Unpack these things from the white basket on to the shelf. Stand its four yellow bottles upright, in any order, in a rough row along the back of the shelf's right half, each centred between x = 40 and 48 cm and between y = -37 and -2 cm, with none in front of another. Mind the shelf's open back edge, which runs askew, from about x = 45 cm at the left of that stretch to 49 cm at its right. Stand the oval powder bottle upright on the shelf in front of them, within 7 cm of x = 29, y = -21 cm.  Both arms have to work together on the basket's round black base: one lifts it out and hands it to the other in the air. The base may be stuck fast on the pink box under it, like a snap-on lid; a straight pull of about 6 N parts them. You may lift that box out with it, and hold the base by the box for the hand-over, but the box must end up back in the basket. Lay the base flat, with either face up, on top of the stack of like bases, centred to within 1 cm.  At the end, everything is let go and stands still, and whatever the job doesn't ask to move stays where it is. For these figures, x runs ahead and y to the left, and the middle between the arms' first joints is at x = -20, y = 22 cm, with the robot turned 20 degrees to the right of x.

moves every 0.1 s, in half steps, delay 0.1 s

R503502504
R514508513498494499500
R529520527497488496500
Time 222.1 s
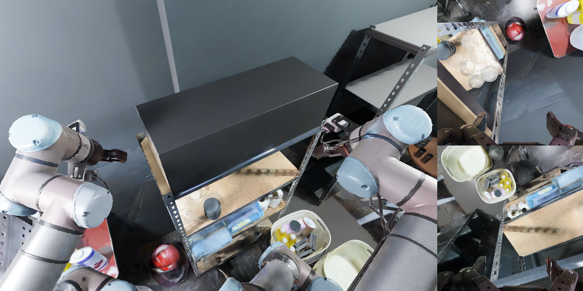C548 R590642366500588548400500500087 L407644365501588547400501500087

R548536547494480495500
R568554566491472491500
R587576586489464490500
R602602602486456487500
R615630617485448486500
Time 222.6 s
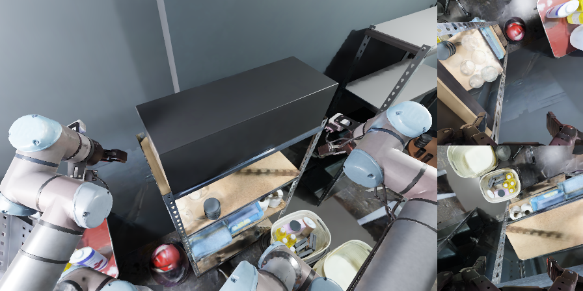C548 R597648374498590544401503489087 L407644365501588547400501500087

R623660627485440486500
R627692634483432485500
R598658602487446490500
R595684603487442490500
R591714601486436491500
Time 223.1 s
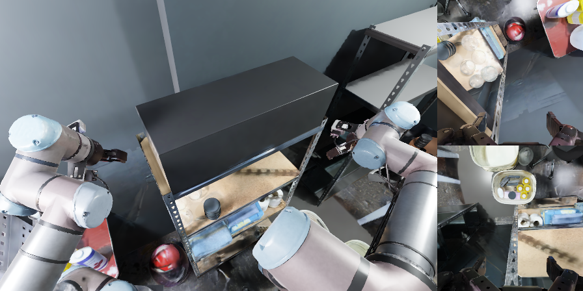C548 R615671392492593535409507460087 L407644365501588547400501500087

R571676578488450492500
R572716581488440492500
R567754578487434494500
R551710560489446495500
R547754555489436495500
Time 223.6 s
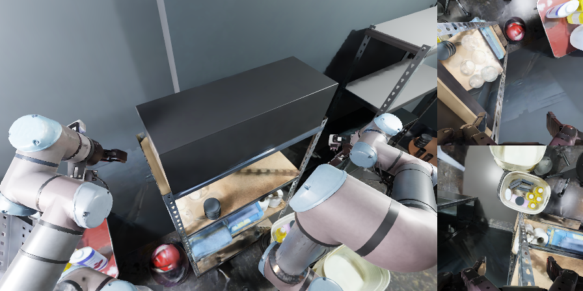C548 R626702405487596526425507434087 L407644365501588547400501500087

R534790545488430497500
R524738534492442498500
R512776521491434500500
R504704511493452501500
R494748499493442501500
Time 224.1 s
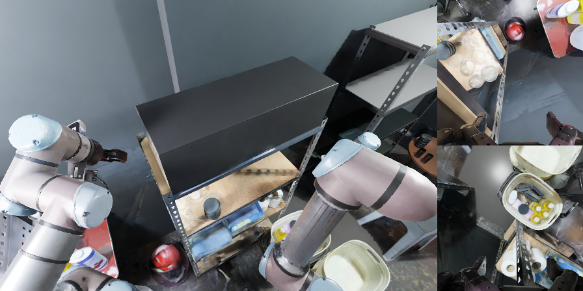C548 R632740411481597515451504413087 L407644365501588547400501500087

R479788483492434503500
R480738482494444504500
R464772463493436505500
R469700467496454505500
R453732449497446507500
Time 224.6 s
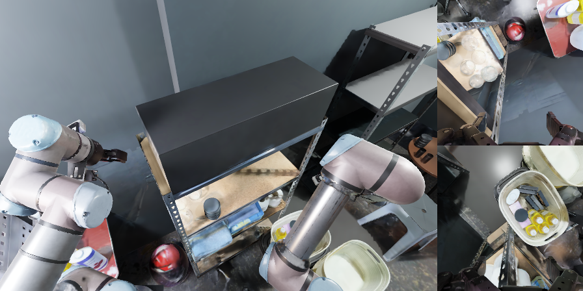C548 R629777409477597505479500402087 L407644365501588547400501500087

R436758430496438509500
R445710438497450507500
R430730420496444509500
R418736403497442510500
R432686419498454508500
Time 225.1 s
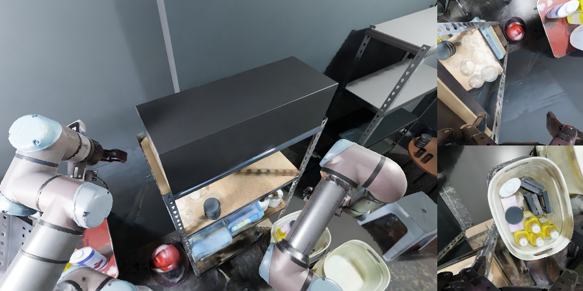C548 R621811401473596496507498400087 L407644365501588547400501500087

R421694405497450510500
R415688395499450511500
R408686385498450513500
R407676383498452513500
R413654390498458513500
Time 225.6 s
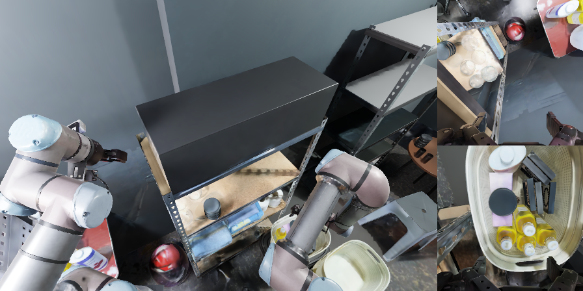C548 R609840386470594488533498405087 L407644365501588547400501500087

R427624407499464511500
R445588429498474508500
R464556454500484504500
R478532472501490503500
R489518486
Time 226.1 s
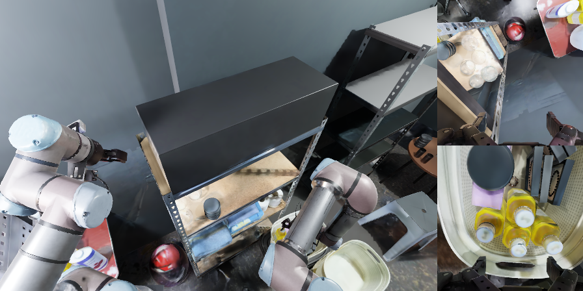C548 R599858373467593482548500412087 L407644365501588547400501500087

R493508492
R495504496
R497502496
R497502496
hold
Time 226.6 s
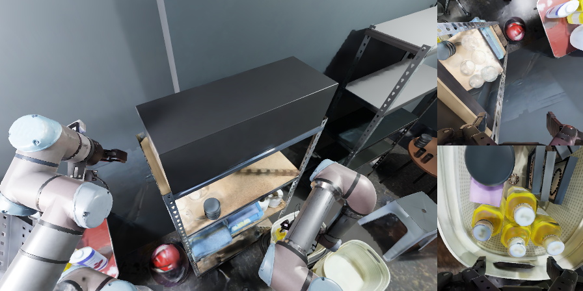C548 R598859372467593482550500413087 L407644365501588547400501500087

hold
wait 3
L510498494499502497500
L534494476501510489500
L569486449500520478500
L607474416499534464500
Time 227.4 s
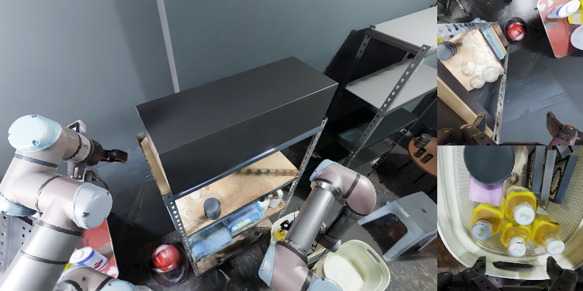C548 R598859372467593482550500413087 L409644364503588547400502501087

L642464379498546453500
L663452343497556441500
L671440313497564437500
L633450346497552450500
L624444333498554448500
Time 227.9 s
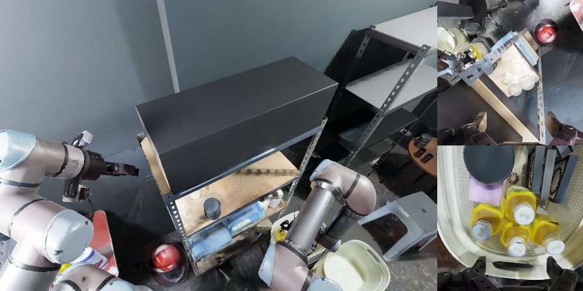C548 R598859372467593482550500413087 L429638346535584542407527524087

L609440326497554450500
L600438319497554450500
L584442329496552454500
L559452362497540465500
L537468404498528477500
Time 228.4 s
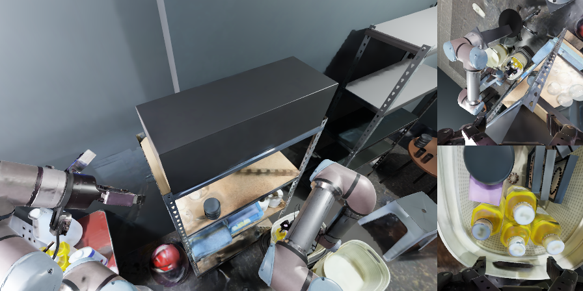C548 R598859372467593482550500413087 L446629321565572527426549546087

L520480443498516486500
L510490469499508493500
L505496485
L503498493
L502500496
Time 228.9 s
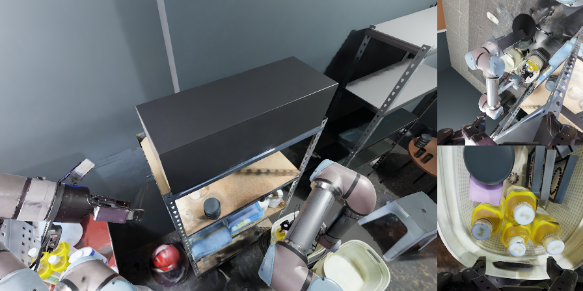C548 R598859372467593482550500413087 L449626312572566520435555552087

hold
hold
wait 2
L503500504503502499500
L518500509508508497500
L540500514515516496500
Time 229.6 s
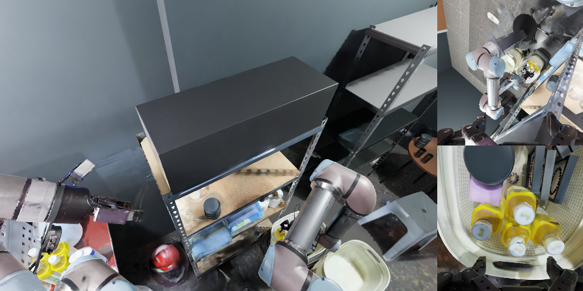C548 R598859372467593482550500413087 L450626311573566520435555553087

L567498517522526491500
L596496517529536485500
L621490507535542477500
L639484491537548469500
L649478471535550464500
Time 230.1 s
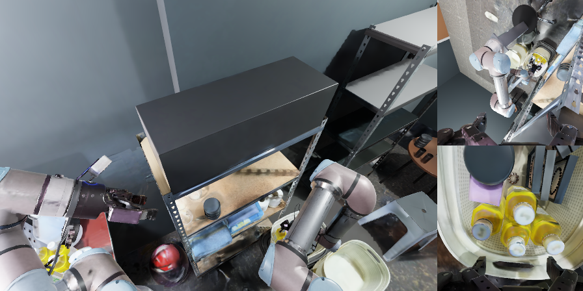C548 R598859372467593482550500413087 L460626314579559517447551568087

L648472451531552457500
L638468433523550456500
L620468424519546456500
L597470427512538461500
L569476440508528470500
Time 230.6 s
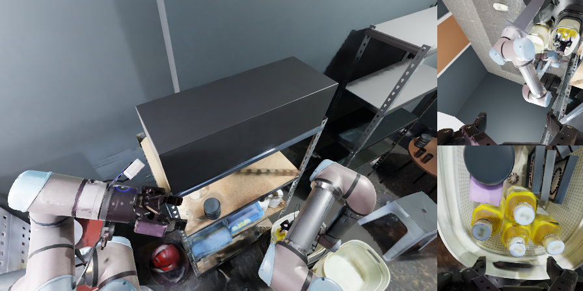C548 R598859372467593482550500413087 L481622307592540503477547585087

L542484458503518479500
L523490475501510489500
L510496487501506494500
L505498494
hold
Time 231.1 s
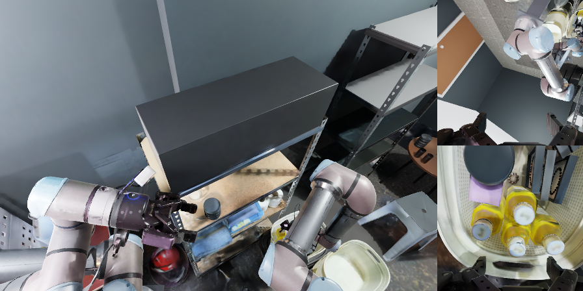C548 R598859372467593482550500413087 L488619301595530494491547588087

hold
hold
hold
hold
hold
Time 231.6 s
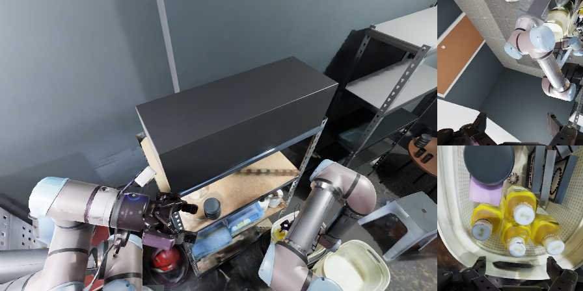C548 R598859372467593482550500413087 L488619301595529494492546588087

L506502505
L526510519501494503500
L555520537503490504500
L591536561505482504500
L622556583505476507500
L649576602509470509500
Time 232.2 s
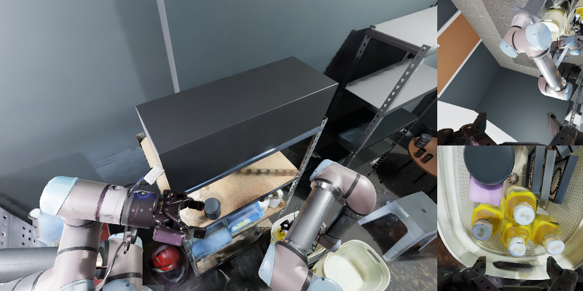C548 R598859372467593482550500413087 L494622305595531498488545588087

L667600615511464510500
L674622623513460510500
L672642627515456510500
L661658623517454510500
L643670619519454511500
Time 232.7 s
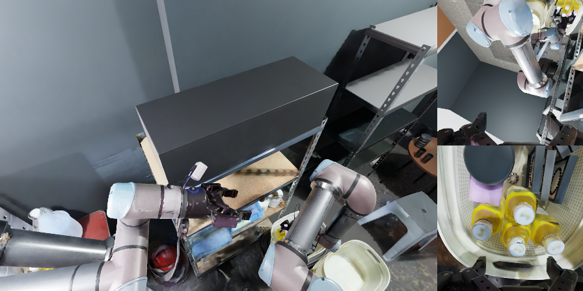C548 R598859372467593482550500413087 L519637322592535517469539587087

L619676608519454511500
L593674598520456509500
L570666586518458509500
L547652573517462506500
L529632560515468505500
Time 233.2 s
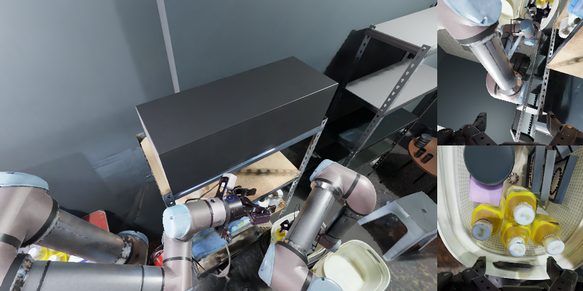C548 R598859372467593482550500413087 L537663338583537541447528580087

L513606546513474504500
L506576534509482504500
L501548521505488503500
L499526511504492502500
L500514504
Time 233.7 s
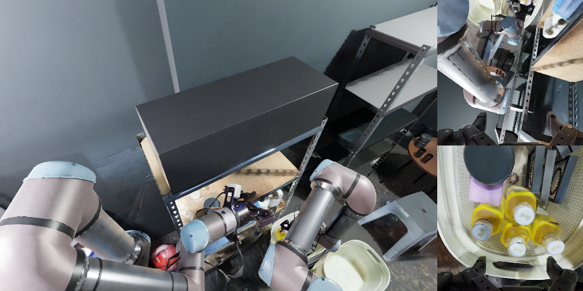C548 R598859372467593482550500413087 L539678345576536554437522574087

L500506500
hold
hold
hold
hold
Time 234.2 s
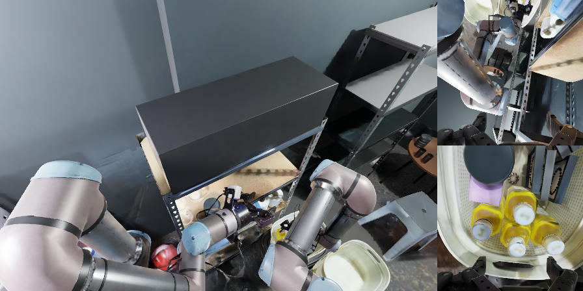C548 R598859372467593482550500413087 L539679346575536555436521573087

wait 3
L503504504
L513516510504500502500
L526538519505498503500
L541564531511494505500
L552592540514492507500
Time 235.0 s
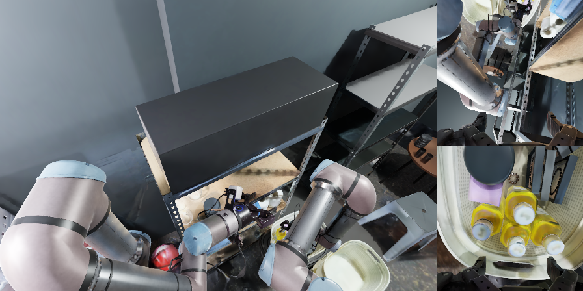C548 R598859372467593482550500413087 L541681346575536556435520573087

L554622550518490509500
L548648556520488509500
L539668558520488509500
L523680560520488509500
L506682556519488511500
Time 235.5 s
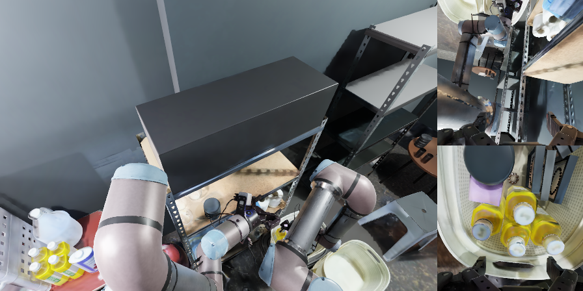C548 R598859372467593482550500413087 L548699354570534563431511572087

L494672550517490510500
L485650541515490510500
L483614532512492508500
L486576520508494506500
L490544513505498503500
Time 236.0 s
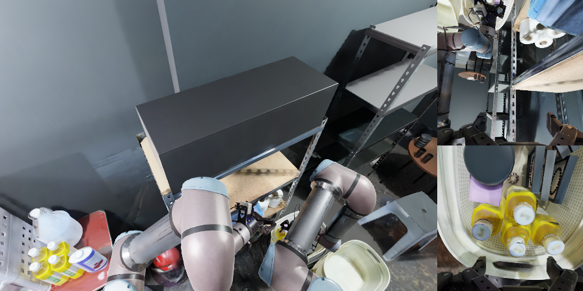C548 R598859372467593482550500413087 L548723360565532569427502568087

L494524508
L496512505
L498506504
hold
hold
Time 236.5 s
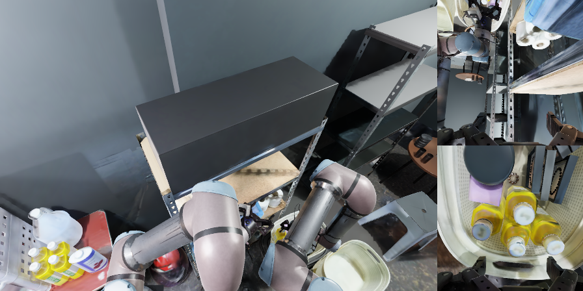C548 R598859372467593482550500413087 L547727361565531570427500568087

hold
hold
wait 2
R501512498500500500464
R503524495500500500464
R503524495500500500464
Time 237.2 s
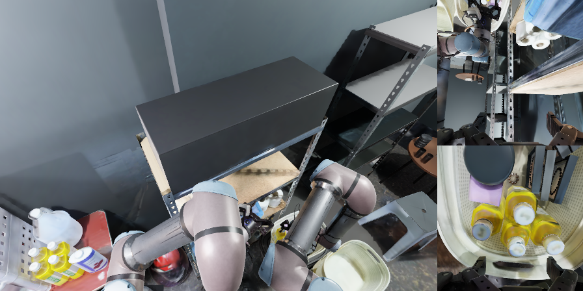C548 R598859372467593482550500413087 L547727362565531570427500568087

R503532495
R502534496498500499476
R501536498498500499491
R501536498
R501536498
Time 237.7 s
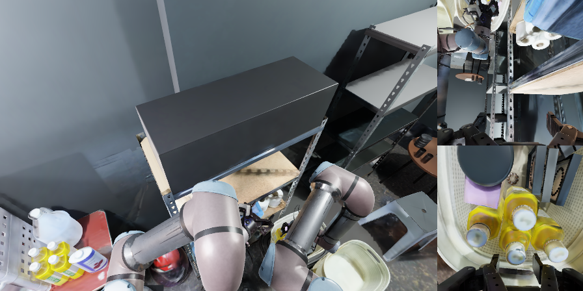C548 R598864371468593481550500413052 L547727362565531570427500568087

R499528497
R499526497
R499524497
R499520497
R498514499500500500460
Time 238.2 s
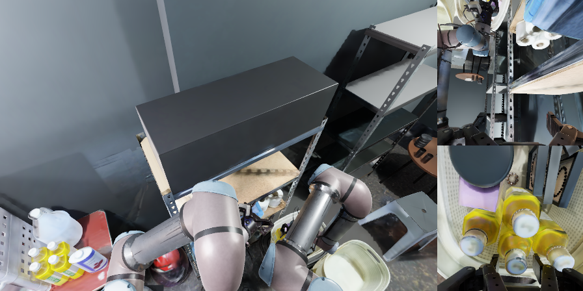C548 R599868371468593481550500413052 L547727362565531570427500568087

R498510499500500500460
R498506499500500500460
R498504499
R498504499500500500460
R499502497500500500467
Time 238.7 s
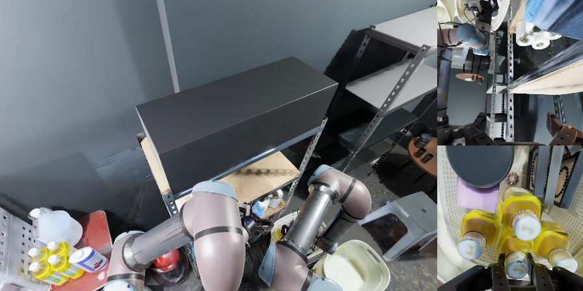C548 R598869371468593481550500413033 L547727362565531570427500568087

R499502497500500500467
R499502497500500500467
R499490497
R499478497
R499466497
R500456500
R503460504
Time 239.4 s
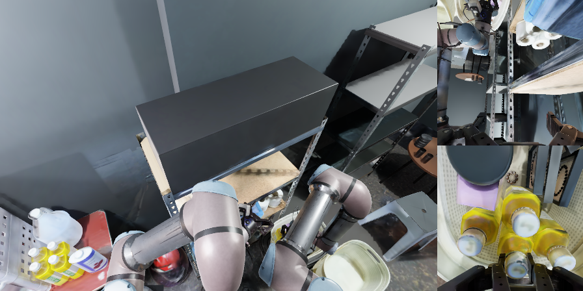C548 R598868371468593481550500413033 L547727362565531570427500568087

R504470502
R502480501
R502488501
R502492501
R502494501
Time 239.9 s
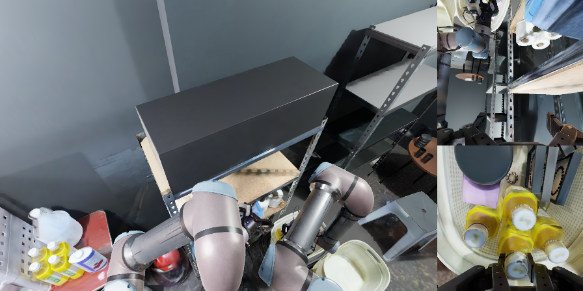C548 R598864371468593481550500413033 L547727362565531570427500568087

R502496501
hold
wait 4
R500490500502502501490
R500456496505504498490
R496404489511506496490
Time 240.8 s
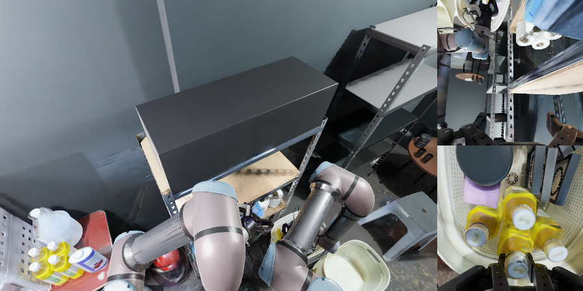C548 R598863371468593481550500413033 L547727362565531570427500568087

R491348482517510493490
R482298469522514491490
R471264455526516488490
R459248443527516486490
R463304451520512490490
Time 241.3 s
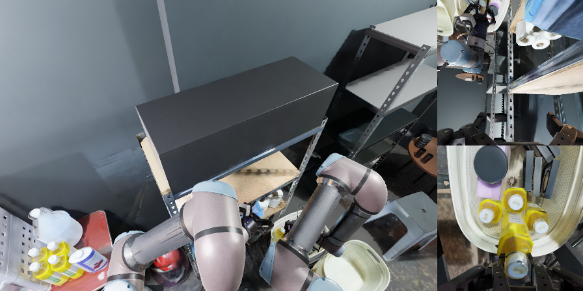C548 R597840368471595491545505411033 L547727362565531570427500568087

R459314447520512490490
R460340450517510493490
R463370456514508493490
R473408469511506496490
R483444481506504496490
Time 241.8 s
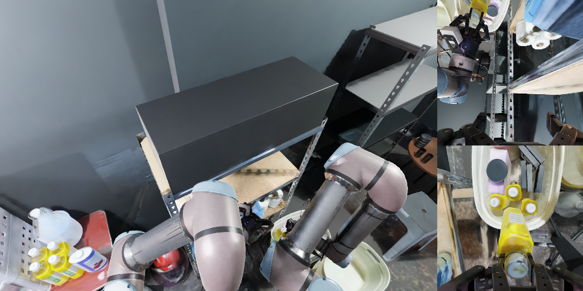C548 R591813360475597502540512409033 L547727362565531570427500568087

R491470491
R495486496
R498494499
hold
hold
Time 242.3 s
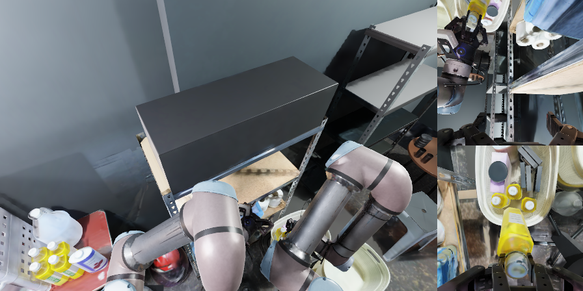C548 R590807358476597504539514409033 L547727362565531570427500568087

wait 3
R500498504
R505488513499504502490
R510474525499508502490
R520456543499516502490
R524436560498522504490
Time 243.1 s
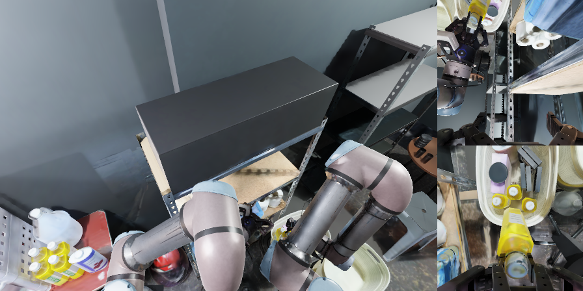C548 R590806359476597504538513408033 L547727362565531570427500568087

R530412576498530504490
R531386588497536505490
R531358597497540505490
R527332601497544507490
R519306600496548509490
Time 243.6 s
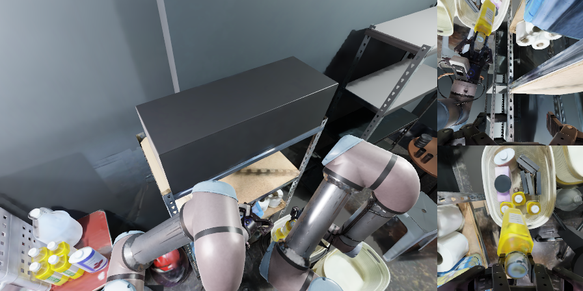C548 R594792371475597507523513403033 L547727362565531570427500568087

R508280595496552509490
R493258583495554511490
R489308559496542509490
R478296547496542509490
R465286532496542509490
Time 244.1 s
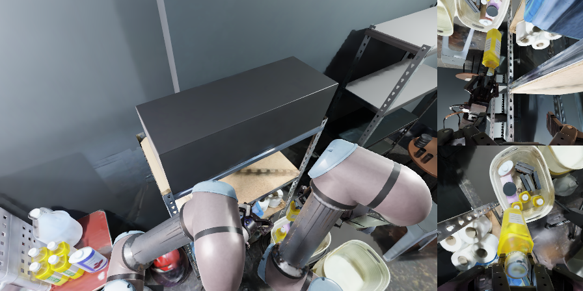C548 R596761384473596511497511401033 L547727362565531570427500568087

R450262521495546511490
R434244504494550513490
R444298497495538511490
R435300482495538511490
R427306467495536511490
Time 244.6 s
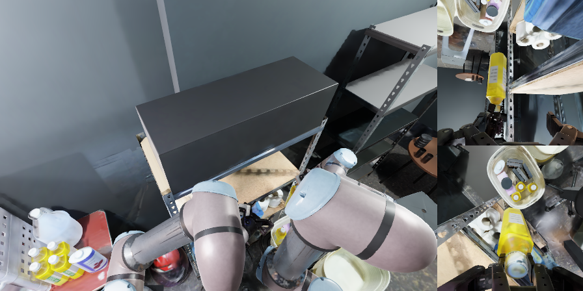C548 R589728387471595515474507404033 L547727362565531570427500568087

R418302454495538511490
R412306443495538511490
R413322436495534511490
R419348437496530509490
R432378443496524509490
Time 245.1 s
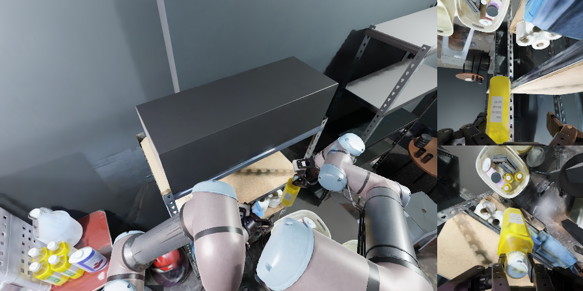C548 R577700380469593518456503410033 L547727362565531570427500568087

R450412456497518505490
R467444471498512504490
R481466484499506502490
R490482493
R495490497
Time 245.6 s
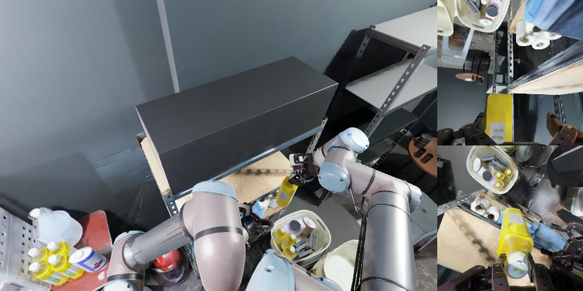C548 R570688374468593520448500415033 L547727362565531570427500568087

R498494499
R500496500
hold
hold
hold
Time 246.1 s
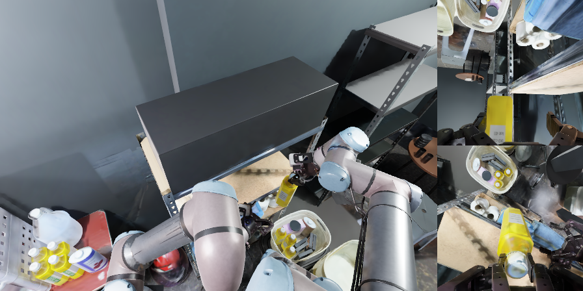C548 R570687374468593520448500415033 L547727362565531570427500568087

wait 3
R488500501 L507500508
R476500500 L516500517
R464500501 L524500525
R455502501 L527498531
R450502498 L530498534
R450502498 L530498534
R456502499 L532498535
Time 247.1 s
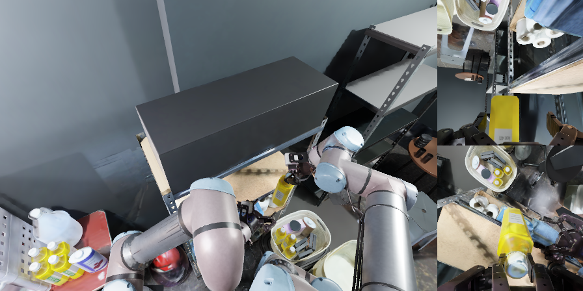C548 R565686374468593520448500415033 L550727365565531570427500568087

R463502498 L532500535
R470504499 L534500536
R472504498 L533502538
R474504499 L533502538
R477502498 L531502537
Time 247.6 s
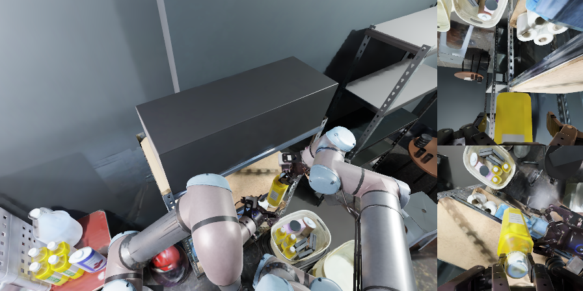C548 R560686374468593520448500415033 L555727370565531570427500568087

R483502499 L528500533499498502492
R487502498 L525500527499498502492
R492502498 L517502519499498502460
R496502498 L512500512500500500460
R496504498 L507500508500500500460
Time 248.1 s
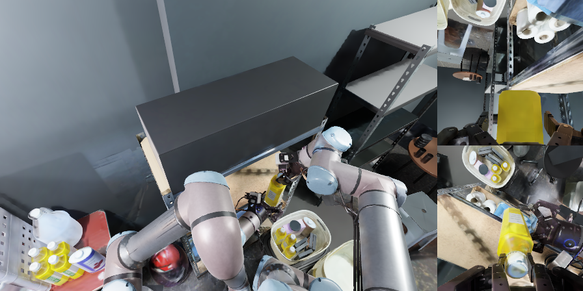C548 R557686374468593520448500415033 L559727375564531570426500568080

R499504497 L503500504500500500460
R498504499 L501502503500500500460
R496502498 L501502503500500500460
L502502501500500500460
L502500501500500500460
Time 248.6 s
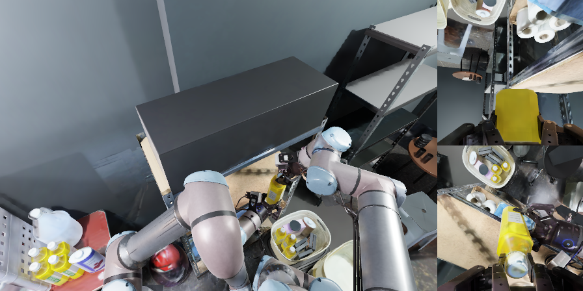C548 R557687374468593520448500415033 L560727375564531570426500568054

R498500499499500502540
R500502500499500502540
R500500500499500502540
R500500500500500500540
R502510501507500512540
